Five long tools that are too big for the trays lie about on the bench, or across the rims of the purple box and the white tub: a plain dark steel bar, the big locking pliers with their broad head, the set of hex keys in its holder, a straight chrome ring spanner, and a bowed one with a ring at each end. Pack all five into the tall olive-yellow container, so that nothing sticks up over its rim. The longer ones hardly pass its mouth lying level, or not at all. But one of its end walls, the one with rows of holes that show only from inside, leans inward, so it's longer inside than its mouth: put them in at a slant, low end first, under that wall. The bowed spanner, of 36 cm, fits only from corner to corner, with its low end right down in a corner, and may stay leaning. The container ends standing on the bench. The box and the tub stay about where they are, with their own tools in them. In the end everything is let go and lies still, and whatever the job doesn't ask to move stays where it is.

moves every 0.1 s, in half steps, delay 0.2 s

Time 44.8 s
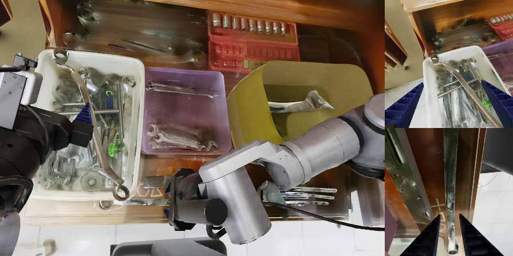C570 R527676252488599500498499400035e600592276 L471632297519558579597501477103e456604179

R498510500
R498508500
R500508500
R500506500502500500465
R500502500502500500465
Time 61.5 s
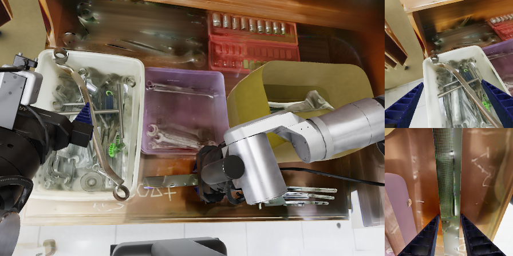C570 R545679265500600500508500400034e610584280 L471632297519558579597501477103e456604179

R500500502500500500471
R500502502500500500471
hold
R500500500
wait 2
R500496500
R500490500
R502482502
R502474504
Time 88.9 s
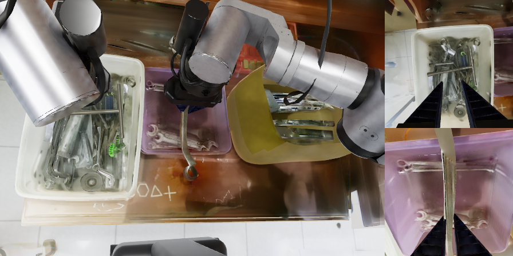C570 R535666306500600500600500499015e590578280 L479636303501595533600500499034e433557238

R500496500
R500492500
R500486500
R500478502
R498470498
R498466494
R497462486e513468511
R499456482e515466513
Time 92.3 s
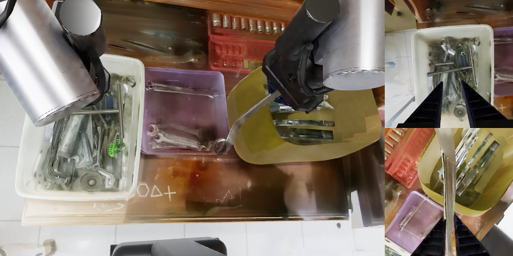C570 R576626304526595518562498422015e622546283 L479636303501595533600500499034e433557238

R558482511504508494490e531464482
R573476516506510492490
R548484510504508496490
R546484510504508496490
R557480513504508494490
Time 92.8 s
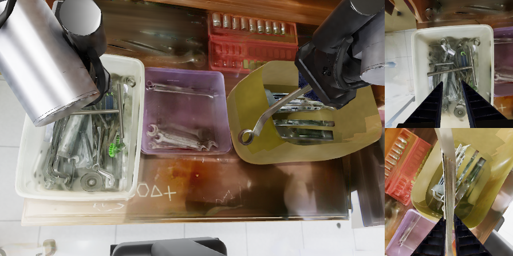C570 R590622307531593519556498417015e631540279 L479636303501595533600500499034e433557238

R573476516504510492490e535472474
R548484510504506494490e519474481
R546484510504506496490
R558482511504508494490
R573478516506510492490
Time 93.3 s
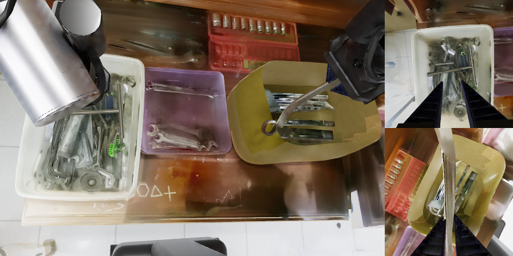C570 R603618309536591519550499414015e638536274 L479636303501595533600500499034e433557238

R546484510504506496490
R540514508504506496490
R546538510504506496490e512504493
R546540504500506496490e512504495
R518546501
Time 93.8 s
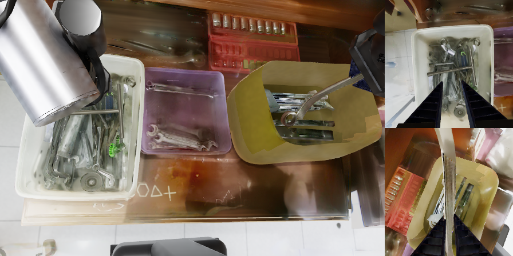C570 R616617312540589521545501411015e644535270 L479636303501595533600500499034e433557238

R496562496
R491574490
R491572488498498502490
R487572487
R487568485
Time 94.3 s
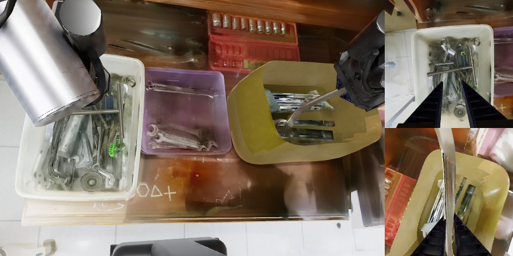C570 R618632312541589520543501410015e644540272 L479636303501595533600500499034e433557238

R485568487498498502490
R487570487
R489568487
R489562489496498504490e500550506
R490554494496498508490e508548498
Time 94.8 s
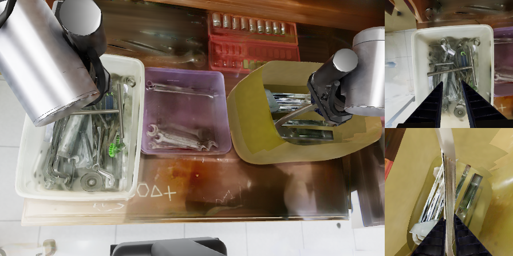C570 R614650309539590520544501410015e641549276 L479636303501595533600500499034e433557238

R494532496498500506490
R494526498498498506490
R492528502496498508490
R496526500496500506490
R498520500496500508490
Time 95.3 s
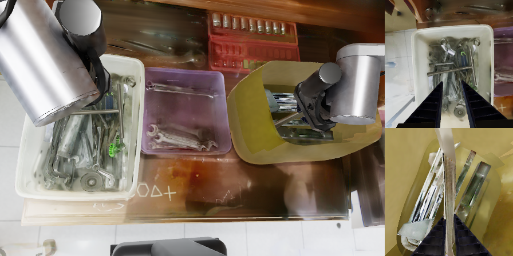C570 R611660307534592518546500411015e641557276 L479636303501595533600500499034e433557238

R496518500496498510490
R502510502498500506490
R500508502498500506490
R500510502498500506490
R502510500498500506490
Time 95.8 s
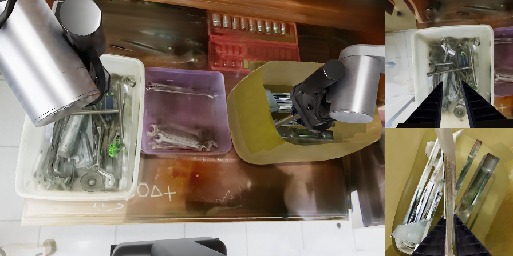C570 R610665307528595515547500412015e643559275 L479636303501595533600500499034e433557238

R502510500496500506490
R502508502496500506490
R500508504498500506490
R500508502498502508490
R502506500
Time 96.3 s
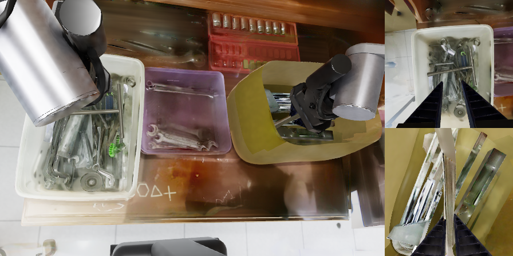C570 R610667307522597512548500412015e644560274 L479636303501595533600500499034e433557238

R502502502
hold
hold
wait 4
R502498502500500498514
R502498502500500498513
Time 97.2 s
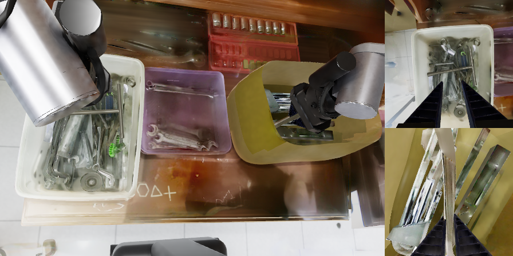C570 R610668307519598511547500412015e645560274 L479636303501595533600500499034e433557238

R500498502500500500511
R498502498
R498502496
R500502496
hold
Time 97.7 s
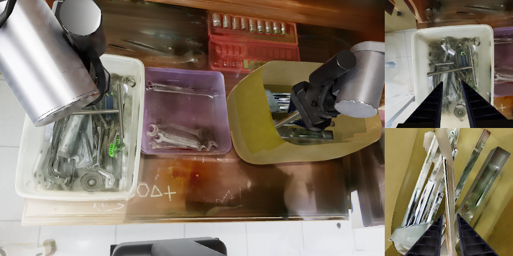C570 R610668308520597511547500412026e645559274 L479636303501595533600500499034e433557238

R500456498
R500410498
R496386508502498500533
R494388504502498500533
R496388506502498500521
R498388506502498500505
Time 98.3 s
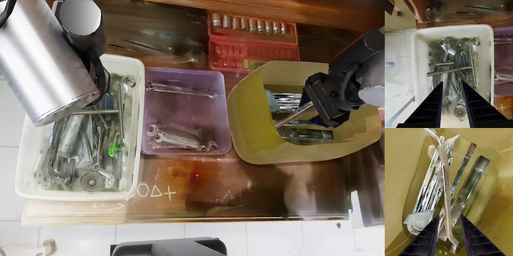C570 R611651307520597510547499412046e648551271 L479636303501595533600500499034e433557238

R498388506
R496388504
R496432506
R498476506
hold
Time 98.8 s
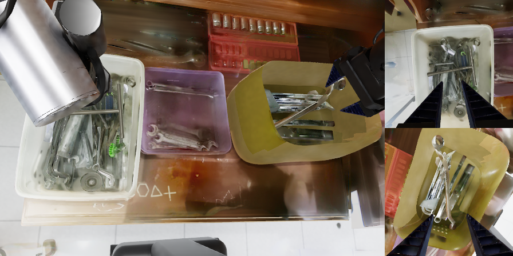C570 R610625307520597510547499412059e651539267 L479636303501595533600500499034e433557238

hold
hold
hold
hold
hold
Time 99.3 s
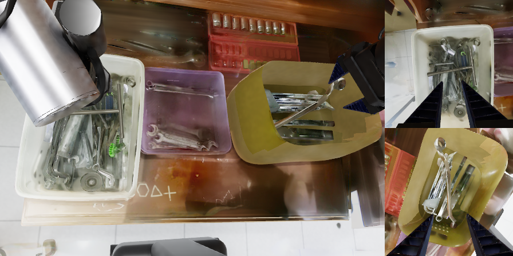C570 R610623307520597511547500412059e651538266 L479636303501595533600500499034e433557238

hold
hold
hold
hold
hold
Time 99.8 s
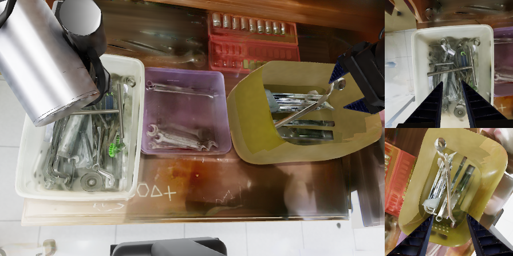C570 R610623307520597511547500412059e651538266 L479636303501595533600500499034e433557238

hold
hold
hold
hold
hold
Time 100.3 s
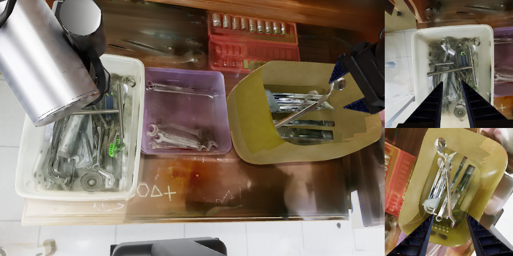C570 R610623307520597511547500412059e651538266 L479636303501595533600500499034e433557238

done
